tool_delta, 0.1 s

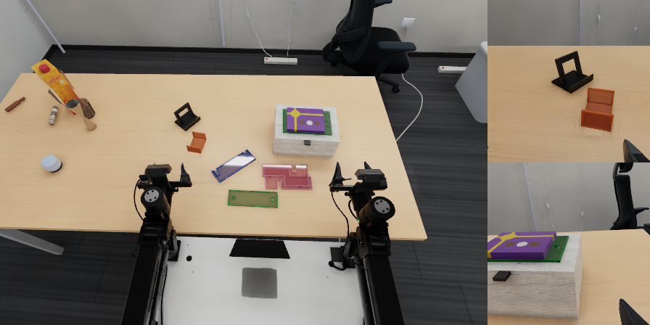R 336 735 423, -5 -1 100, 100 8 5, 87. L -269 767 447, -4 11 99, 100 2 4, 88. Camera 905, -1 86 51, 100 2 0

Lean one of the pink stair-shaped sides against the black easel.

R498497501500497505500 L501506499498500505493
